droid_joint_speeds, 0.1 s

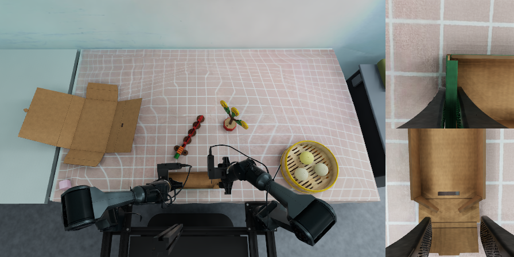R joints 36 78 -29 21 37 -70, 146 -130 42, 1 28 -96, 100 1 2, 45. L joints -71 88 -35 25 37 -93, 129 93 20, 26 -1 -97, 1 -100 2, 9. Camera 6 -21 1016, 35 0 -94, 0 -100 0

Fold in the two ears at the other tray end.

[0.06, -0.01, 0.04, -0.02, -0.06, 0.05, 0.54, 0.00, 0.00, 0.00, 0.00, 0.00, 0.00, 1.00]
